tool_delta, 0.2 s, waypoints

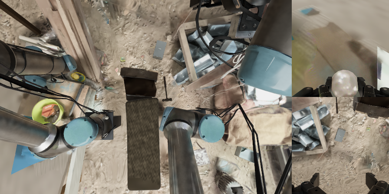R 185 331 299, -3 86 50, -100 -2 -4, 88. L -671 817 148, -48 78 -41, -64 1 77, 51. Camera 1206, 1 99 11, 100 -1 0

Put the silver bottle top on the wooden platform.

L500499501500500499523
